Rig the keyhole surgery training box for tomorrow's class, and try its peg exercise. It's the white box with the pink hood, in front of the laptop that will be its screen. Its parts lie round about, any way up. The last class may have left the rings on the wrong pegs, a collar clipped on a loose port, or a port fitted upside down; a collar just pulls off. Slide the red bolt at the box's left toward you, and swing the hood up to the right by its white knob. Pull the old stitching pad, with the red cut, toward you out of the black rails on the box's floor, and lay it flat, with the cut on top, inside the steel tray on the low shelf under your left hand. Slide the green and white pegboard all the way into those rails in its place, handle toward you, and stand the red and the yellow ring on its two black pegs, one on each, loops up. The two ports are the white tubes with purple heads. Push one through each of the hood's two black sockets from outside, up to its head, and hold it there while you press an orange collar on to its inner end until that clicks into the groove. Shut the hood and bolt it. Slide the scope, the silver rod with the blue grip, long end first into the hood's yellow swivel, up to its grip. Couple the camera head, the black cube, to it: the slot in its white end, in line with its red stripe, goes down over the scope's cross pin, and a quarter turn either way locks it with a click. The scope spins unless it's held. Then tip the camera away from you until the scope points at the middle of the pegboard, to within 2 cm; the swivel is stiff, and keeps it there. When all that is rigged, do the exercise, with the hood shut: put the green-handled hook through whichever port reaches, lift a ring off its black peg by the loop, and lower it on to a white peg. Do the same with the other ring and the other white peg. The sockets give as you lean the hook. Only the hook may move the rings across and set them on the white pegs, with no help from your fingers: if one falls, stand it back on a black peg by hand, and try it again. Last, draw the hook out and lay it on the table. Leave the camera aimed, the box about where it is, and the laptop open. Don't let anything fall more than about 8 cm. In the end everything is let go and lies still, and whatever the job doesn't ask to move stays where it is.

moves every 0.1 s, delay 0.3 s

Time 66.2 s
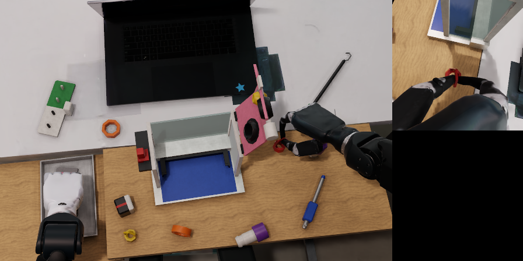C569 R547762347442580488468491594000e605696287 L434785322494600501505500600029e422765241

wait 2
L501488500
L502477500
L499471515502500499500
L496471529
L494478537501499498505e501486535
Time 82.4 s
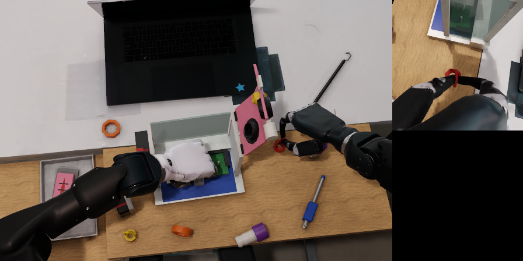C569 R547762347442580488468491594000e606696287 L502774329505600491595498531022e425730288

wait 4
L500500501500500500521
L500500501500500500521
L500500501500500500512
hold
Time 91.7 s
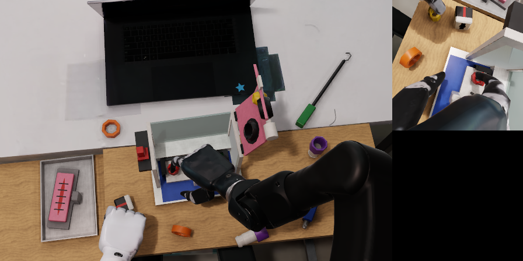C569 R494764322450586491459486590045e561684304 L468773301491599514539490592002e449773226

R534507481497501499500 L525486517505513501500
R535506482 L527480514506514501500e480497530
R534507482498502500500e537510491 L524478514506513501500e474495534
R535507482498502499500e541512488 L521477514506514502500
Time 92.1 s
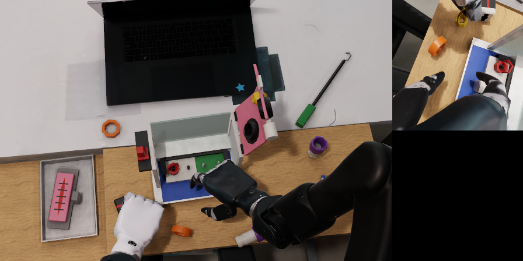C569 R504764314450586489458488590046e570683303 L478770307495598519551486585002e460772231

R536507481497502499500 L521475515506514502500
R535507482497502500500 L519475515506513502500e463482548
R535507482498502500500e539509482 L515481522502503502500e458470561
R536507482498502499500e543510478 L513488528497494501500
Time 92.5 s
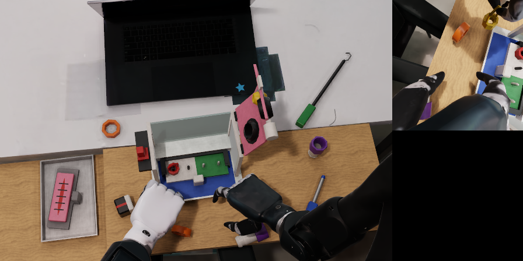C569 R516766307450586487458489590046e582686300 L488763311499597525565482574002e451769243

R538509483497503499500 L512489531497492503500
R532514494497503499500 L508493534497492503500
R524518503497502499500 L505496534498493503500e518487520
R518517507e518513487 L506500527496493500500e528504502
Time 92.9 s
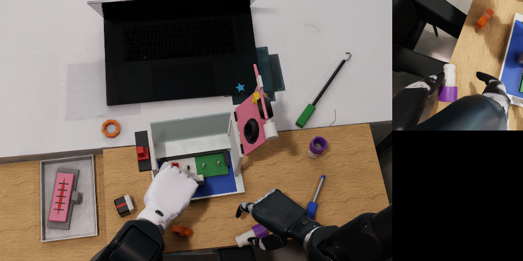C569 R528767300450585486458490590046e595688294 L494759319501598520563483575002e438759264

R513514505e517513487 L508502518496495498500
R510508503 L506503513e521509494
R505504501 L505503510e519513489
L506507506
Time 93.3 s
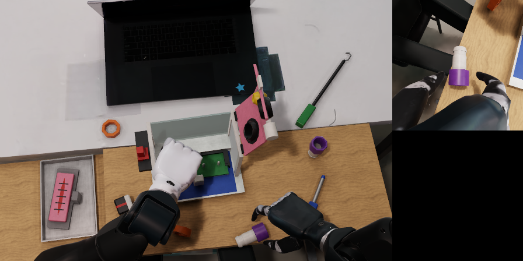C569 R536773300450585483458493590046e602690290 L495760330496599515555490583002e439750275

L504507504
L503504505
L503503505e509506494
L504503504e510506494
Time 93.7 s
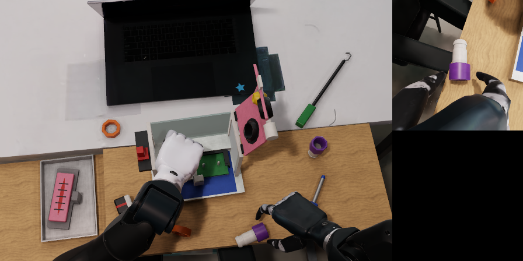C569 R537774301450585484459493591046e604692288 L496762335496599514553490584002e444753274

Re505504496 L505504503
Re504503496 L503501502
L502499501
L503497500
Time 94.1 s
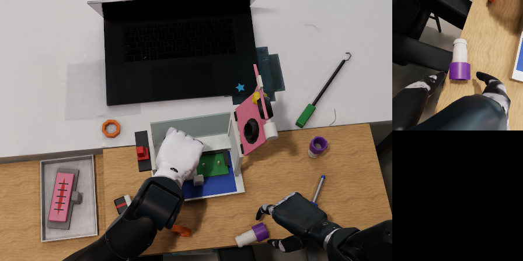C569 R537774300450585484459493591046e604692288 L496764337496599514553490584002e446754272

L503497500
L503498500
L503497499
L502498500
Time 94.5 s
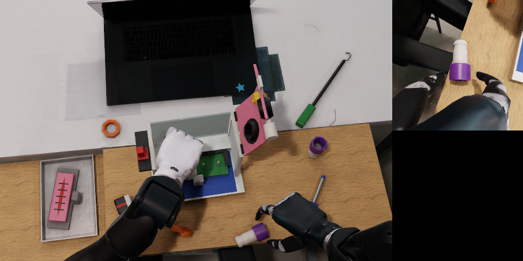C569 R537774300450585484459493591046e605693287 L496765337496599514553490584002e446754272

L502499500
hold
hold
hold
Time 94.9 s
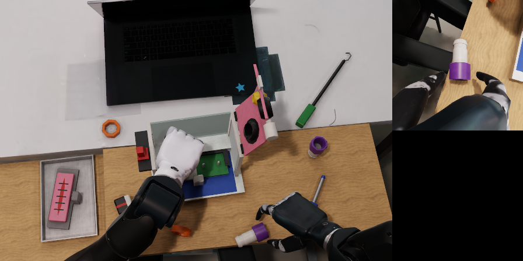C569 R538774301450585484459493591046e605693287 L496764337497599514554490584001e446754272

hold
R497506500 L501503499
R494510501 L502505499
R495509500 L502506499
R495508499 L501507499
R496508500 L500508499
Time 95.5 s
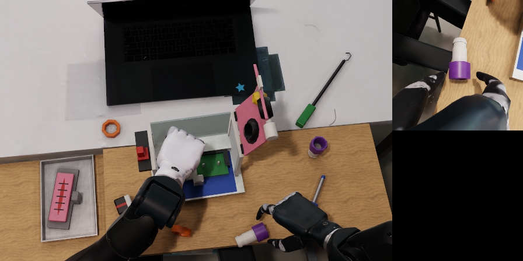C569 R538775301450585484460493591046e605694287 L497764337497599514554489584001e447755272

R496508500 L499509499e504506492
R497506499 L499507500e505506493
R498503499 L499507499
R498500500 L498507500
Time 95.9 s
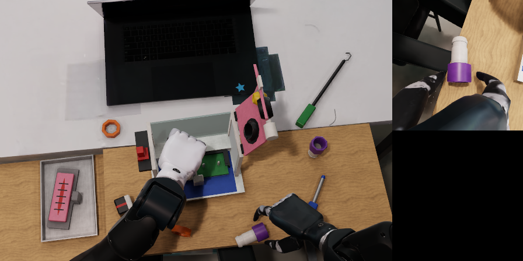C569 R537778301451585484460494591046e604697288 L498766337498599514554489583001e447756271

R498499501 L498508500
R498499501501501501460 L498506500500500501520
R498499500501501501460 L499503500500500501520
R499500499500500500472 L499501500500499500512
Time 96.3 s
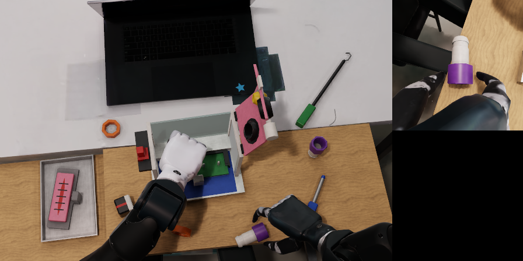C569 R536780300451585484460494591046e603698288 L498769337498599514554489583001e448757269

R499500500500500500472
R499500500500500500472
hold
hold
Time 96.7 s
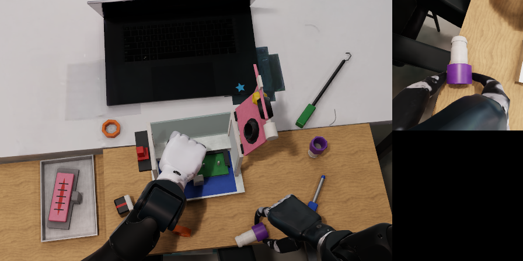C569 R536780301450585485460493591033e603698288 L498770337498599514555489583014e448757268

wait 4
L500488499
L500477498
L500474496505504501500
L500478492509508503500
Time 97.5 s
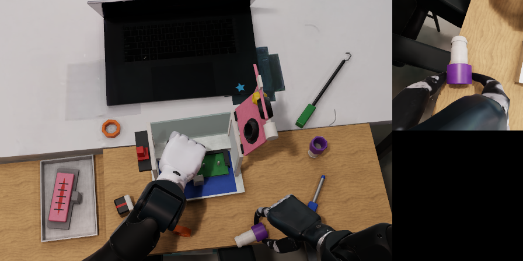C569 R536780301450585485460493591033e603698288 L497770336497599513554490584014e448757268

L497491487511511506540
L495501484513513507540
L494506482513513508519
L494507482512513508505
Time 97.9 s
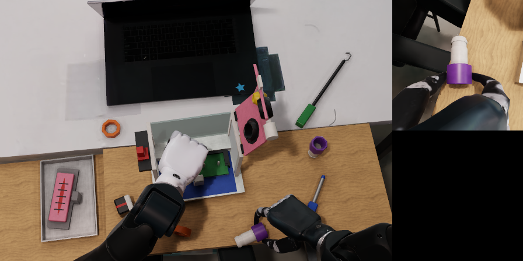C569 R536780301450585485460493591033e603698288 L498761334496598521560485579025e446756269

L495507482512514508500
L494507483512513508500
L494508482512513508500
L495508482512513508500
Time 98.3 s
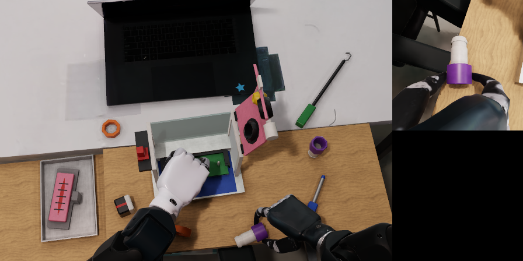C569 R536780301450585485460493591033e603698288 L497762328493591541574477563053e436759264

L494509482511513508500
L495508482511513508500
L494508482512513508500
L495508482512513508500
